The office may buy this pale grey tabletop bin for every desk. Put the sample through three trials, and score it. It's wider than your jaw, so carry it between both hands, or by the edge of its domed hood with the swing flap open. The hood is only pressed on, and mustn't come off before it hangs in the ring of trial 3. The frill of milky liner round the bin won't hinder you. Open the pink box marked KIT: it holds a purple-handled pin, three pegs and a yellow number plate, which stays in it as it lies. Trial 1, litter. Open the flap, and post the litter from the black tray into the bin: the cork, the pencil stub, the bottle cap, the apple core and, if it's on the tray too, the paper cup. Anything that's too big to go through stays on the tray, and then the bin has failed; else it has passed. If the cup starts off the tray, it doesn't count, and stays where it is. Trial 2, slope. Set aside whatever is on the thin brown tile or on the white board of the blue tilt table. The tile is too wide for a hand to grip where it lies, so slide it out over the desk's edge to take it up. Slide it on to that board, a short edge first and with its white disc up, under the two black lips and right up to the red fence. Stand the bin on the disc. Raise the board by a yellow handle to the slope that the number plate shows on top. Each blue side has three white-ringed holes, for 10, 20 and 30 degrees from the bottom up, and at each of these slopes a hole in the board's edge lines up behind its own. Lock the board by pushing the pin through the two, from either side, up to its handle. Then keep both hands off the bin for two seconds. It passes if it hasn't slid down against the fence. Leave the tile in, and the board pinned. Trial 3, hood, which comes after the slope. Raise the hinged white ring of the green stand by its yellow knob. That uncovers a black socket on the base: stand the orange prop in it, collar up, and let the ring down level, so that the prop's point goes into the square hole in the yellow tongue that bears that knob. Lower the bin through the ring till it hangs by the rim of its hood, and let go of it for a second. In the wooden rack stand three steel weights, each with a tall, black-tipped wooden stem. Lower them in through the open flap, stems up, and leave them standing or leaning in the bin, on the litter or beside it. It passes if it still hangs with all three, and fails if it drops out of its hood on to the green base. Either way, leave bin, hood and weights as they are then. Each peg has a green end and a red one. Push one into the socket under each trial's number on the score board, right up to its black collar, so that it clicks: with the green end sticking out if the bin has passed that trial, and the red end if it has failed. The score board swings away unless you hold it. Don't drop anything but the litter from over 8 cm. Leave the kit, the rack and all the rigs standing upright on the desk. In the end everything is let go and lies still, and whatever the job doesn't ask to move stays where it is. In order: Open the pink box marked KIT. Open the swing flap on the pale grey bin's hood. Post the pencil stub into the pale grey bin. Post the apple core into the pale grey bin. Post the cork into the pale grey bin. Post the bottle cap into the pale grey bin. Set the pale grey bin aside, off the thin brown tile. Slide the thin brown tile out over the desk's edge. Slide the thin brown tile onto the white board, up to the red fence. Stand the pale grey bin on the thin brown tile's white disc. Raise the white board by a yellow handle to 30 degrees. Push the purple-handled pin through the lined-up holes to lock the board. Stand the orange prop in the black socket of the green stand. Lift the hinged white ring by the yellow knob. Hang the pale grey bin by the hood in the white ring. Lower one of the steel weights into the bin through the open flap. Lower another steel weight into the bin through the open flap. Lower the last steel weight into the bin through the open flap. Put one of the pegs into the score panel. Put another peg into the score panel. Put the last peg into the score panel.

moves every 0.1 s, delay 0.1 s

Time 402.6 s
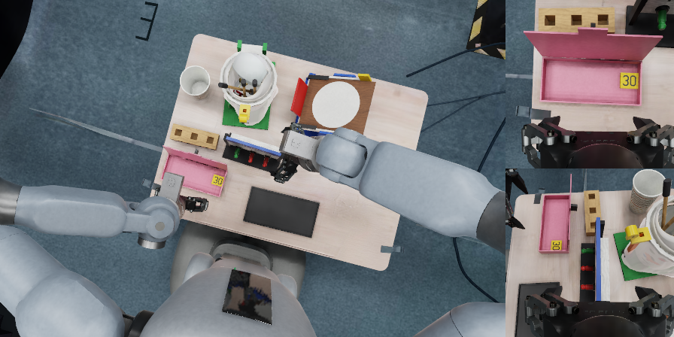C587 R512729272464593510529501596102e593594231 L451760243503599514597500475103e369645245

Re495495501 L499489499
L500491499
L499492499
L499493499
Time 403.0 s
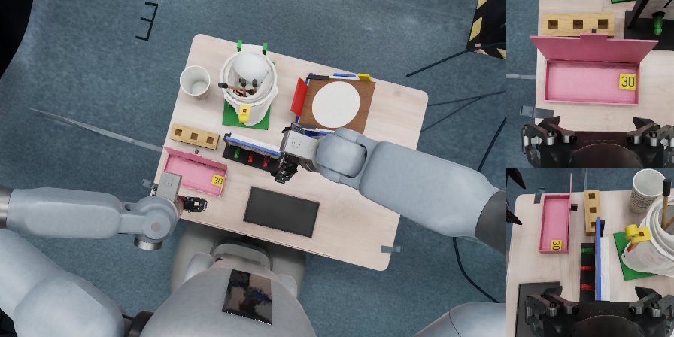C587 R512729272464593510528501596102e592593231 L451756244504599514597500475103e367643243

L499493499
L499493499
L499494499
L499496498
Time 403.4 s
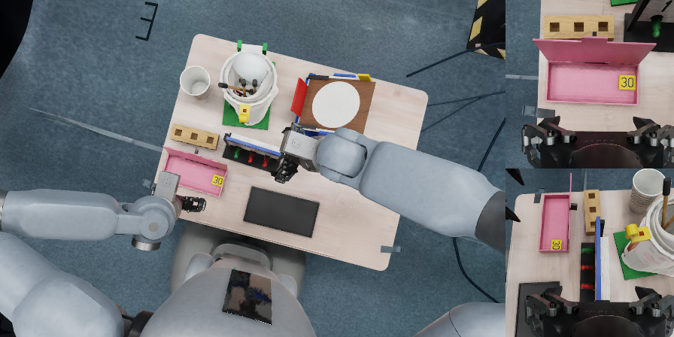C587 R512729272464593510529501596102e592593231 L450754244504599514597500475103e366642242

L499498498
hold
hold
hold
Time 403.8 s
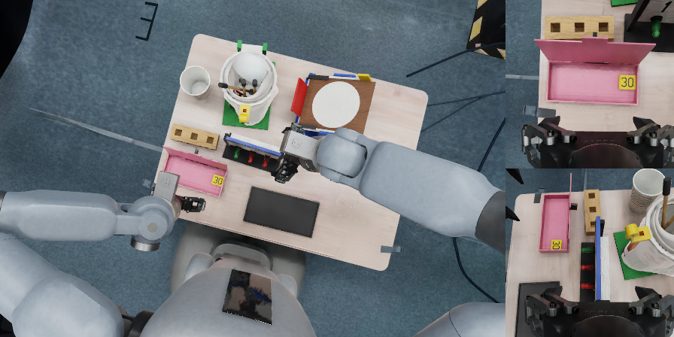C587 R512729272464593510529501596102e592593231 L450754244504599514597500475103e366641241

hold
hold
hold
hold
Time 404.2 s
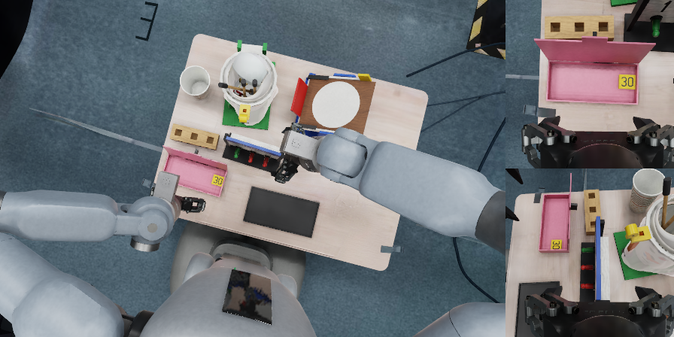C587 R512729272464593510529501596102e592593231 L450754244504599514597500475103e366641241

hold
hold
hold
hold
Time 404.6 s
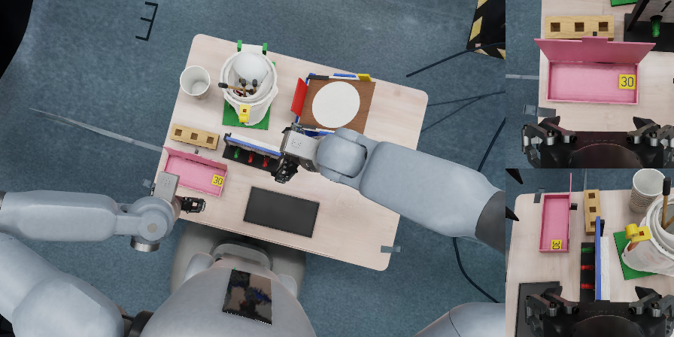C587 R512729272464593510529501596102e592593231 L450754244503599514597500475103e366641241

hold
hold
hold
hold
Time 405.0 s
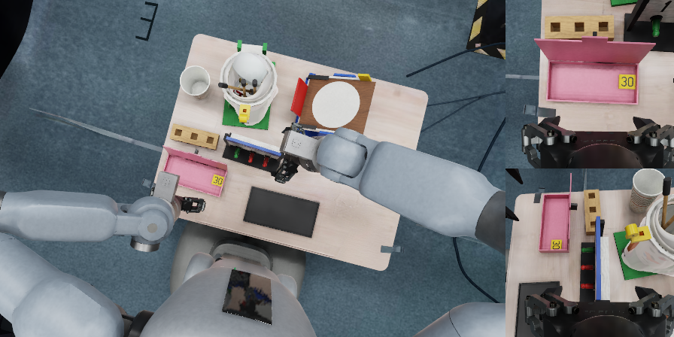C587 R512729272464593510529501596102e592593231 L450754244503599514597500475103e366641241

done
